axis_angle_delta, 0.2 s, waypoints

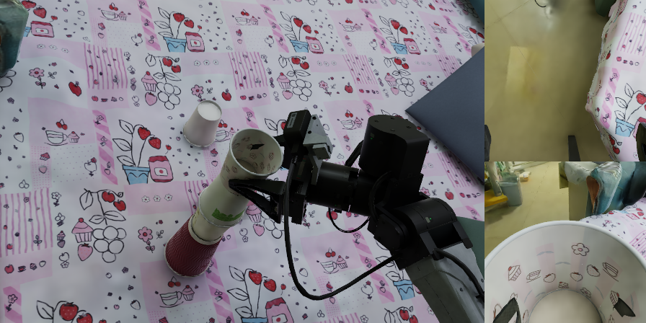R 282 -155 317, 72 59 -37, 65 -76 2, 62. L 269 277 322, 46 1 -89, 3 -100 0, 98. Camera 76 199 846, 32 -53 -79, -50 -80 33

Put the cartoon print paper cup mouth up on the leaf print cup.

right position: -0.1 -0.1 -0.2; rotation: -0.47 0.53 -0.70 0.7; gripper: 6.1
left position: 0.0 0.0 0.0; rotation: 0.46 -0.43 -0.77 0.1
